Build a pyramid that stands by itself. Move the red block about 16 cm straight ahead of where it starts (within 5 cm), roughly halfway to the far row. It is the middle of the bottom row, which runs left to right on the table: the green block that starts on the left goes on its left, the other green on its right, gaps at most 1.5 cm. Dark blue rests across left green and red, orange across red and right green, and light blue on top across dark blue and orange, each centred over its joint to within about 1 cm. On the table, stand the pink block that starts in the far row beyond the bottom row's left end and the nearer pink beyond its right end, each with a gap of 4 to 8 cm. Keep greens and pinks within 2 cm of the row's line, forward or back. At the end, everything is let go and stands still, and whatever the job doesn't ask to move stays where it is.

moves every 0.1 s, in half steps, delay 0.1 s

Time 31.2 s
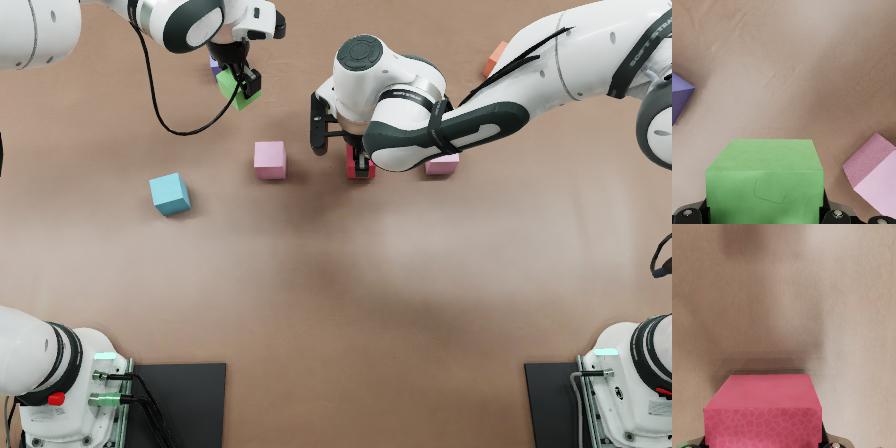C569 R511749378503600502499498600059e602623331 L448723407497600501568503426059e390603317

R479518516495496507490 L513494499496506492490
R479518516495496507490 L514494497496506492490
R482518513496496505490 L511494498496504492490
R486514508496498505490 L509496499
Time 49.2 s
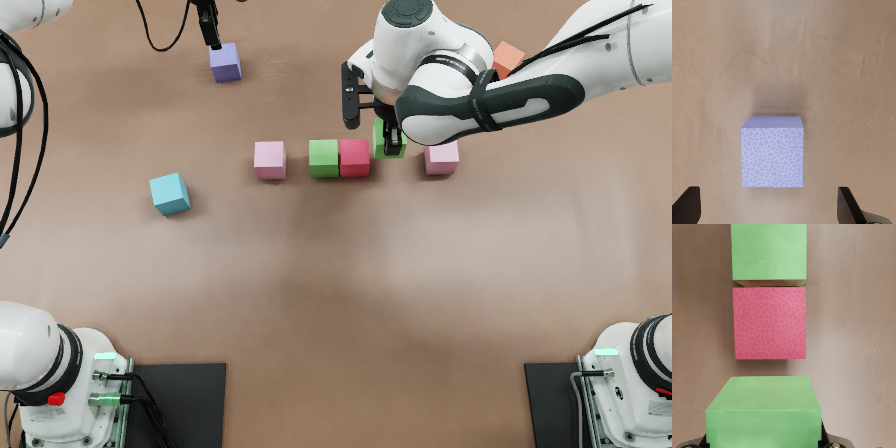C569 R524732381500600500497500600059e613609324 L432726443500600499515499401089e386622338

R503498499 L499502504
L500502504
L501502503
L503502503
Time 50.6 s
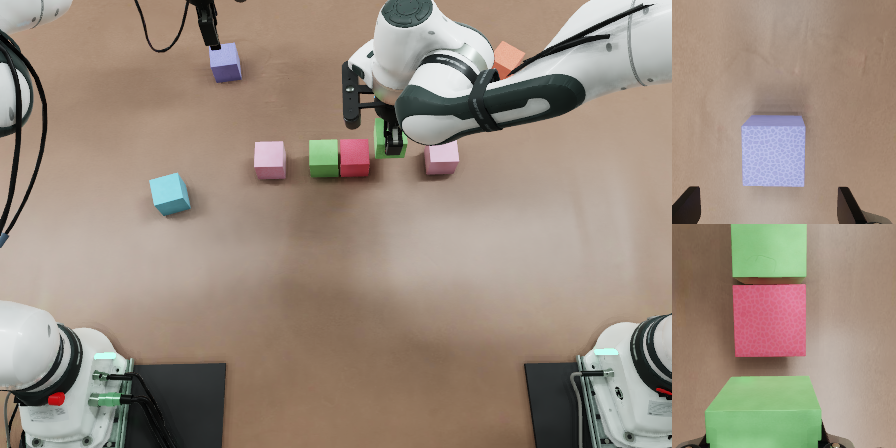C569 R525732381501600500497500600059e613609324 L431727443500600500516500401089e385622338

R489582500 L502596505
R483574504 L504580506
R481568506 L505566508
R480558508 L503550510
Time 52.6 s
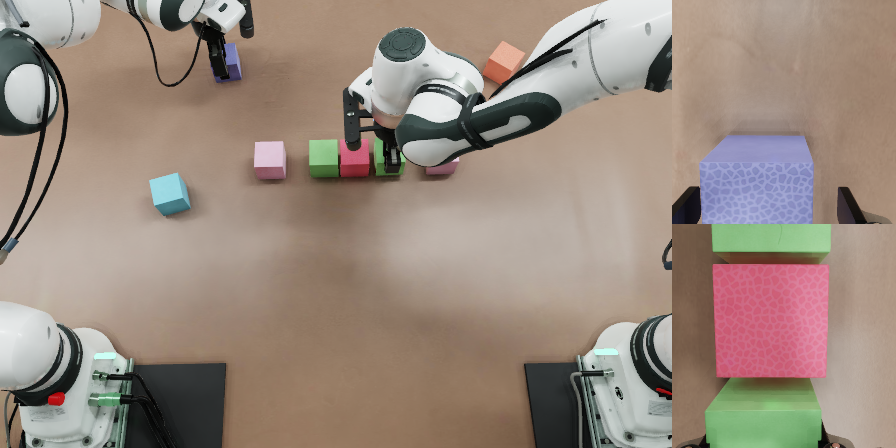C569 R525749380501600500496500600059e609616329 L431751443502600499515499401089e386631344

R490508503 L502504507
R496500500
R500494500
R501494498 L499496497
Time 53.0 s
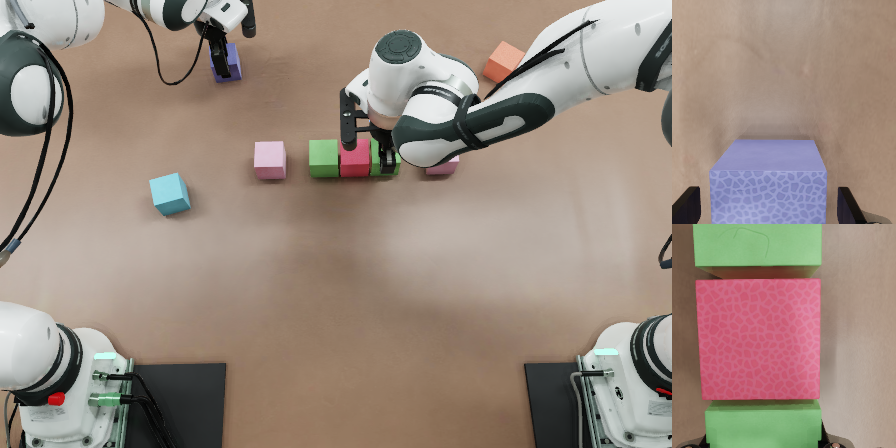C569 R523751381500600500498500600059e608619331 L432752444501600500515500401089e387633345

R503496497 L500496496
R503496497 L500496496
R503496497 L500498496
R503496497 L500498496
R503496497 L500498496
R503496497 L500498496
R505496498 L500498496
R505496498500500500531 L500498496500500500460
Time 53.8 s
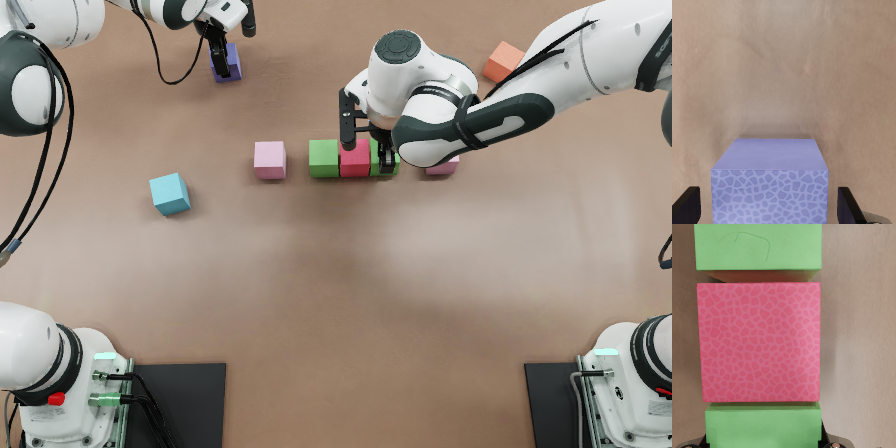C569 R523751381500600500497500600059e608619331 L432752444501600499515499401089e387633345

R505496498500500500531 L500498496500500500460
R505496498500500500531 L500498496500500500460
R505496498500500500523 L500498496500500500460
R505498498500500500511 L499498497500500500460
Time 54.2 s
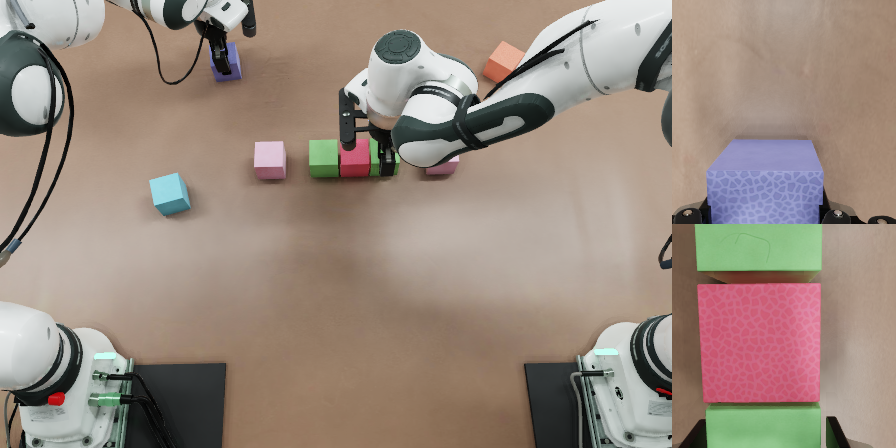C569 R523751381500600500497500600084e608618331 L432752444501600499515499401059e387633345

R505498498 L497498497500500500460
R506500496 L497498497500500500460
R506500496 L497498497
R505500498 L497498497
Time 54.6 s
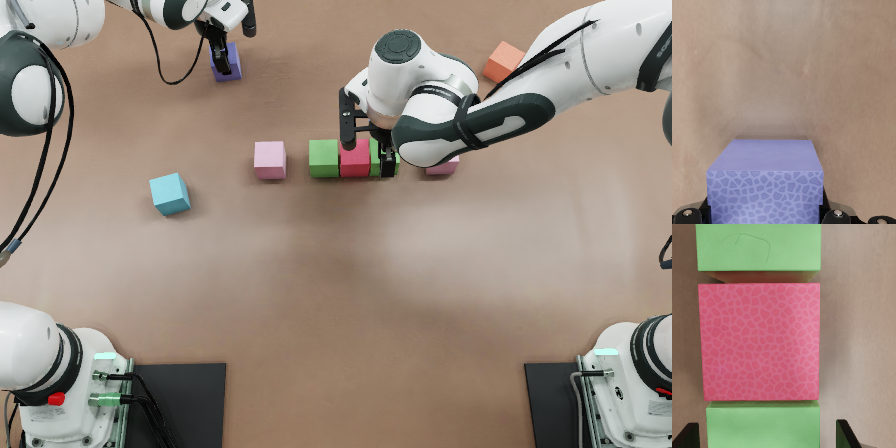C569 R523751381500600500497500600089e608618331 L432752444501600499515499401059e387633345

hold
hold
hold
R498468499 L500468500
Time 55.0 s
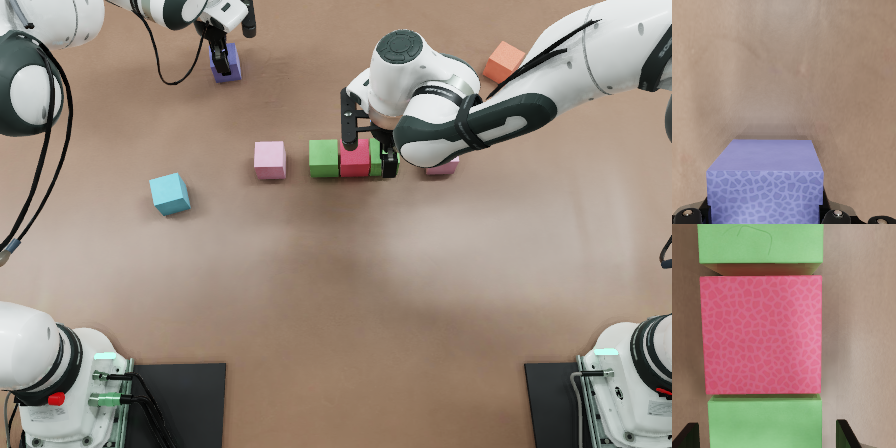C569 R524751381500600500497500600089e609618331 L432751444500600499515499401059e387632345

R498436499 L502436501
R512406509500506500500 L516406487500502500490
R528390517498512499500 L530386471500504500490
R547404528496518499500 L543396452
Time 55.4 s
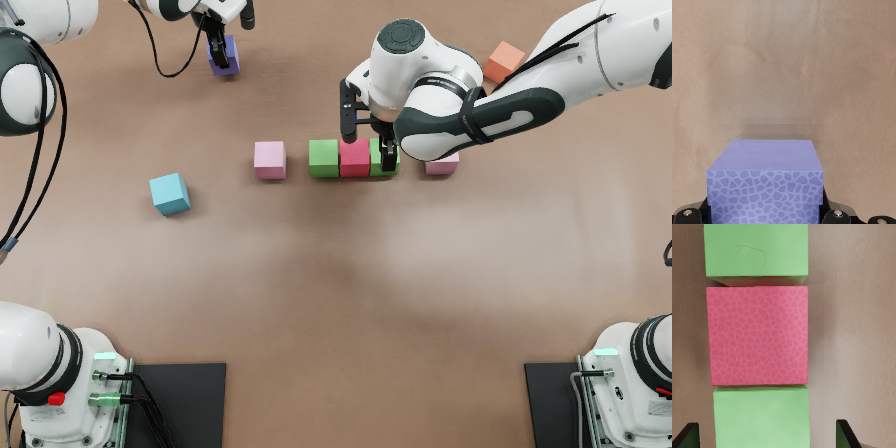C569 R523745382499600501498499600089e610615329 L432746444500600500515500401059e387630343

R561426536496518499500 L551416442498504499490
R567452542496518500500 L557440434
R569468545493516502500 L561458433496504499490
R568478547493516502500 L566468433
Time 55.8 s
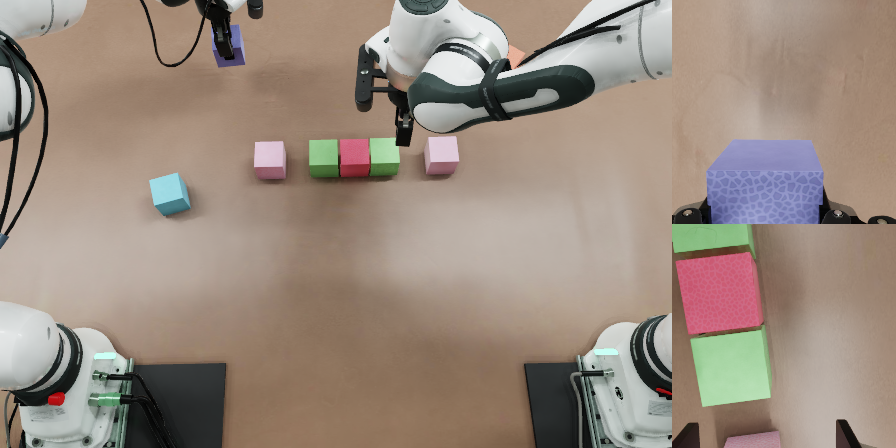C569 R532731390501600503510497599089e616608324 L440729437499600501512501401059e387620336

R567480549493516502500 L570472432
R567482550495514502500 L572474433497502497490
R566482552495514502500 L572474433
R565482554495514502500 L572476433497502497490
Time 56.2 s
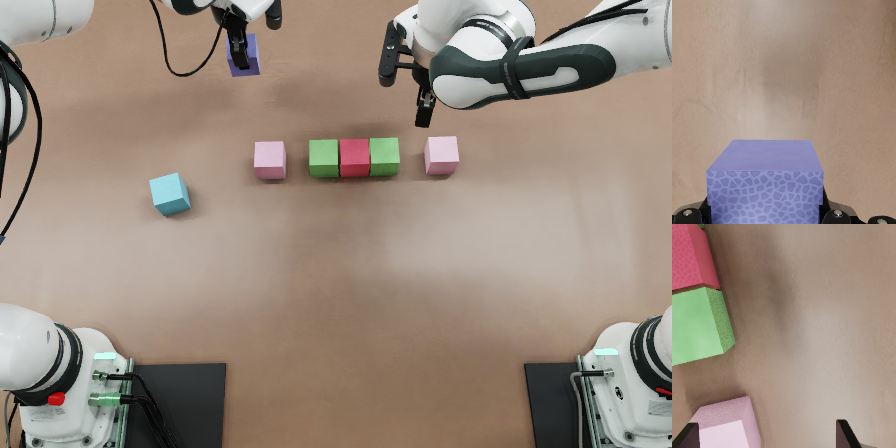C569 R542728397501600502519497598089e620607324 L448726428499600501511501401059e389615332

R566482557494514504500 L572478433497502497490
R564484558494514504500 L575482432
R564484562494514504500 L575484432498502495490
R562484564494514504500 L576486432
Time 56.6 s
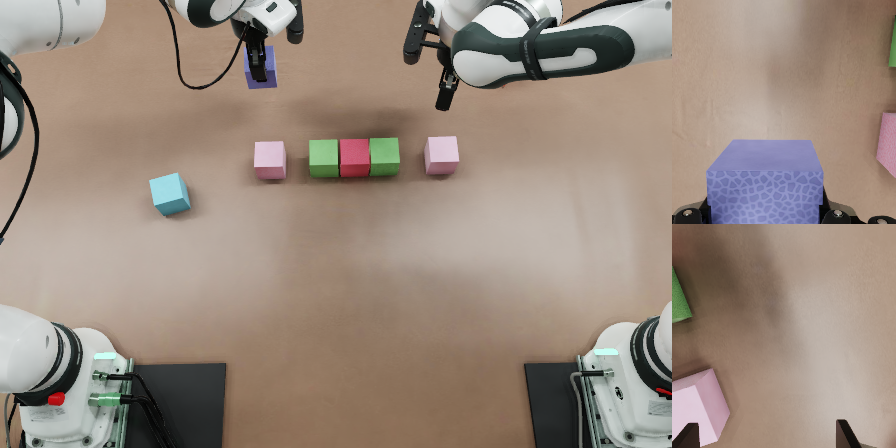C569 R556727406502600502530497595089e624606324 L459723417498600501508501400059e393611327

R559486565494514504500 L576486434498502495490
R557488566494514504500 L577488437498502495490
R556490568494514504500 L579490438498502495490
R555496570494514504500 L579492438498502495490
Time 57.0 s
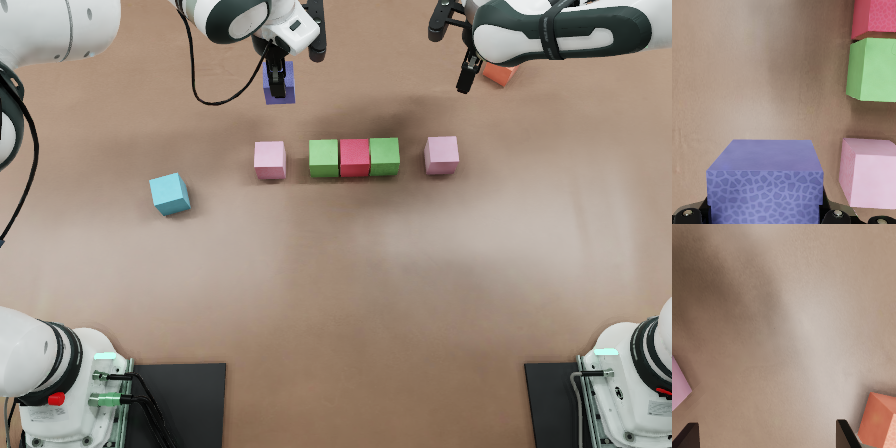C569 R566725414502600502539497592089e626606324 L468721408498600500506500400059e395609324

R553500571493516506500 L579492438498502495490
R551506575493516506500 L579494438500502496490
R550510576493516508500 L578496439
R548516578493516508500 L577498441500502496490
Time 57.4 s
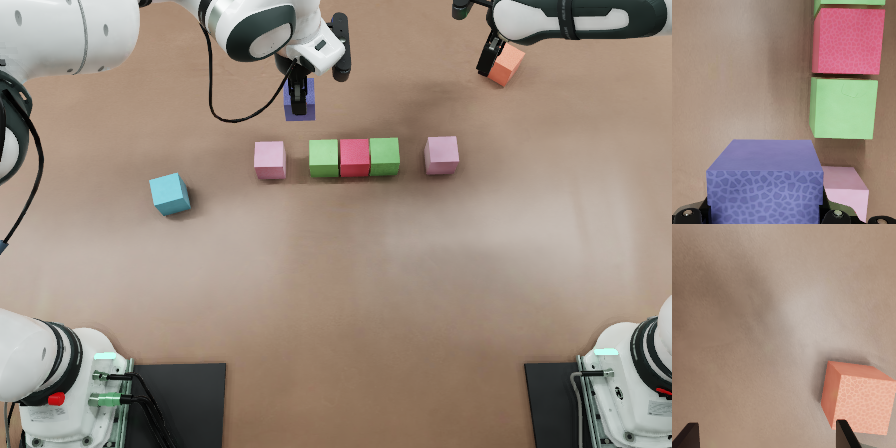C569 R580723424504600503549496587089e629607326 L480721396498600500504500400059e399609321

R541518573493514508500 L573498448
R526518561495510509500 L559498462
R516518553495508509500 L551500472500502496490
R511516545495506507500 L544500480
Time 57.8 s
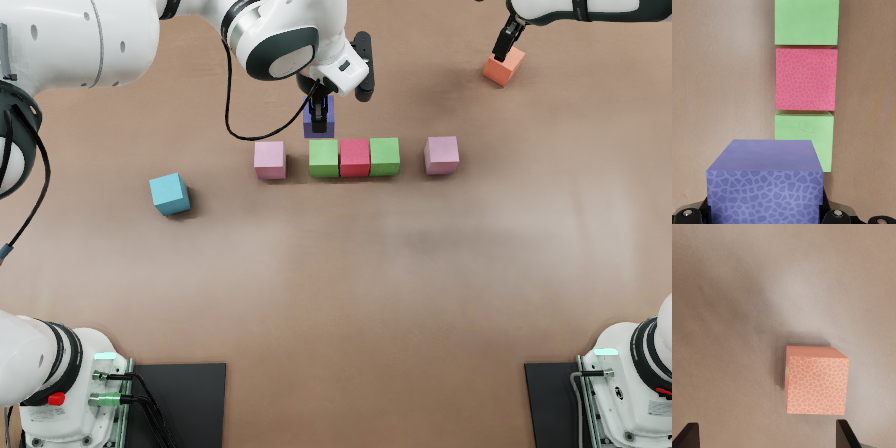C569 R589724432503600502556496583089e632610330 L489721387498600499503499400059e402608319

R510514542493506506500 L540502483
R507514539493504506500 L537502486
R504514536493504506500 L536504488
R499514532495502507500 L532504495
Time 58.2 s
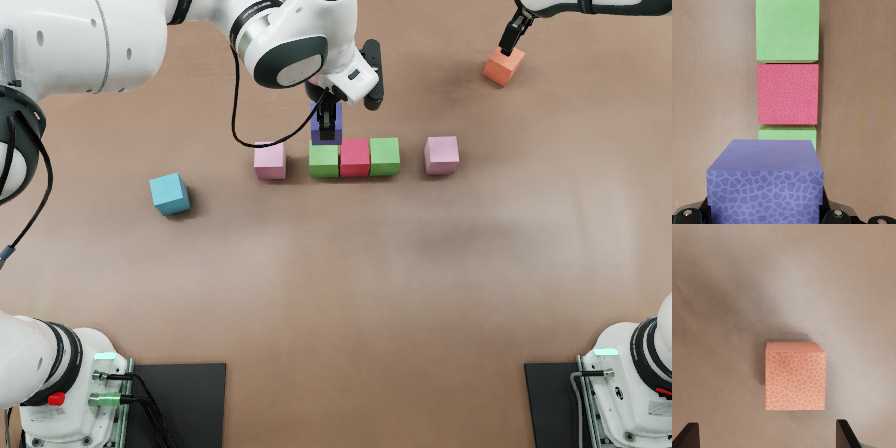C569 R593724436503600502558496581089e633611331 L493721383498600499502499400059e403608318

R498514529495502507500 L531504497
R496514528495500507500 L531504497
R498514529495500507500 L533506497
R500514530495500507500 L534506496
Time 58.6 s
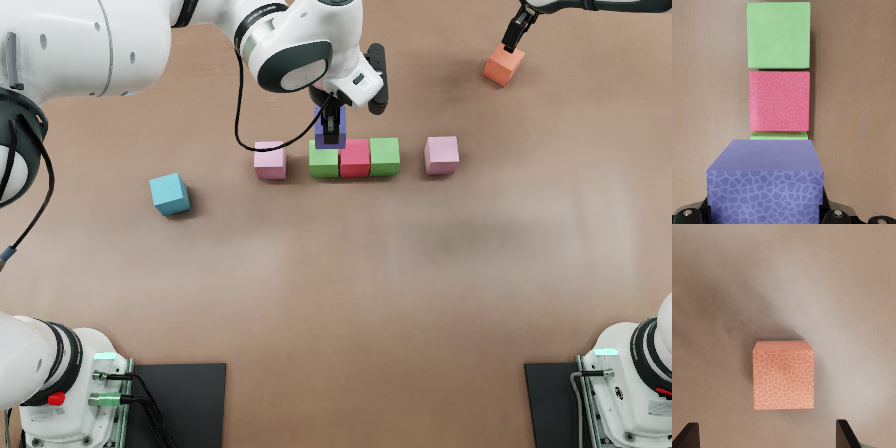C569 R595724437503600502560496580089e633612332 L494721381498600499503499400059e404608318

R497516526493498506500 L530506499
R493514523493498506500 L526506503
R488514521493498506500 L523506507
R487514519495496507500 L522506508
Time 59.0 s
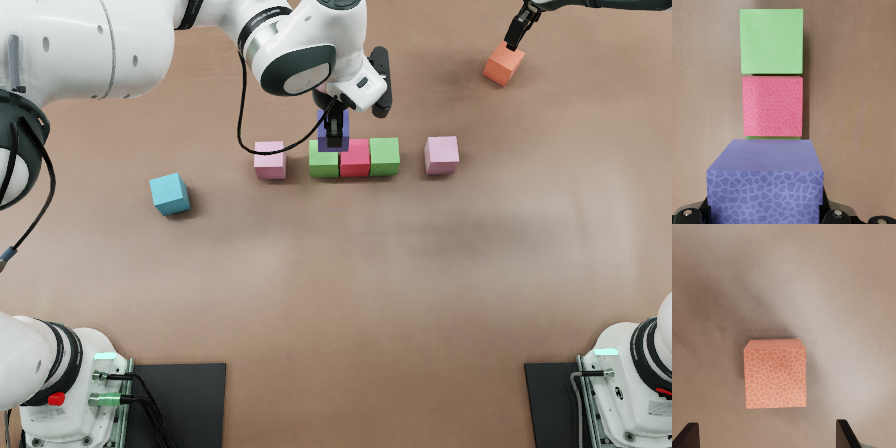C569 R596725439503600502561496579089e634613333 L496721380498600499503499400059e405608318

R487514519495496507500 L522506508
R487512519495496507500 L521506508
R489510519496496505500 L516504508
R490504520 L510502508
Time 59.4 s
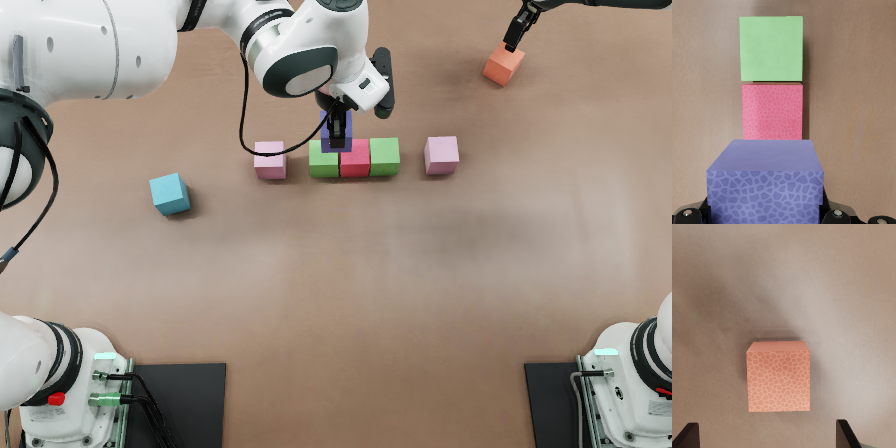C569 R596726439501600500560499580089e634614334 L497722380500600499503499400059e405609318

R492496516 L504500508
R494492511 L500498504
R499490504 L497496503
R503492499 L496496500
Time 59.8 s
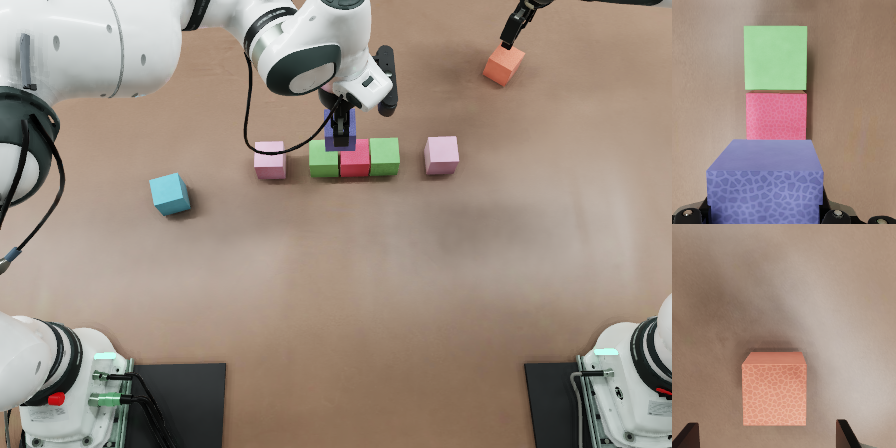C569 R594727441500600499559500581089e633617337 L499722381501600499503499400059e406610319

R504496495 L494498498
R504498495 L494498498
R504498495 L494498498
R504498495 L494498498
R502498494 L494498498
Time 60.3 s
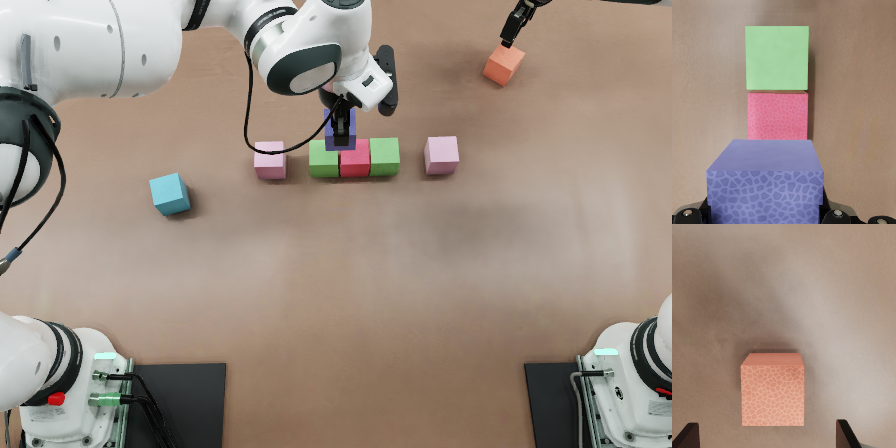C569 R594727442500600500559500581089e633617337 L499722381500600499503499400059e406610319

R502498494 L496498499
R502498494 L496498499
R502498494 L498496499
R502498494 L498496499
R502528494 L498516499
R502558494 L498534499
R503582497502502501500 L499550497
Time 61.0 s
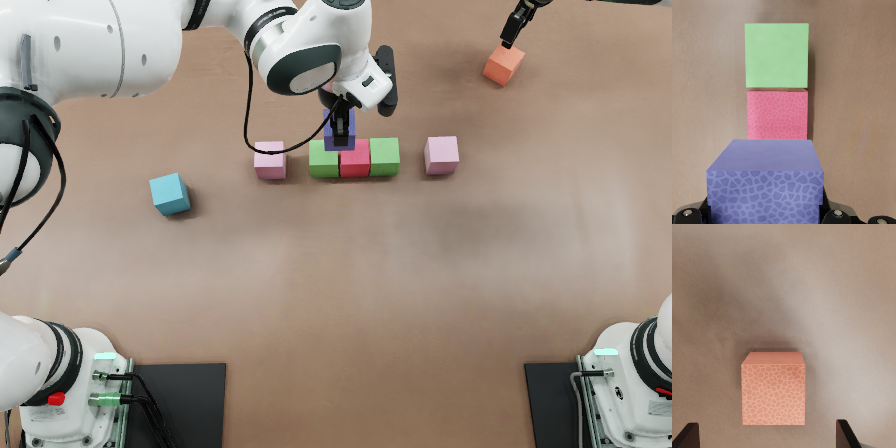C569 R595728441500600499559501581089e633617337 L498723381500600499503499400059e406611319

R498594506 L501562496
R495584513 L506558496
R492574516 L508550496
R493562519 L507538498
